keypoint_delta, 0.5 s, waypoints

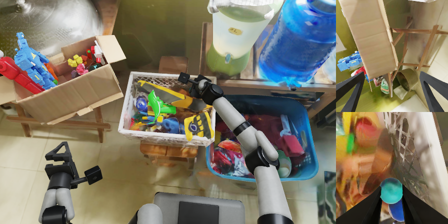R 57 973 546, -32 88 35, 41 -20 89, 29. L -357 703 179, -18 47 87, -6 87 -48, 89. Camera 1388, -6 91 41, 100 6 0

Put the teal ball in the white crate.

R499507502495504488507498512 L500500500501496503500504498
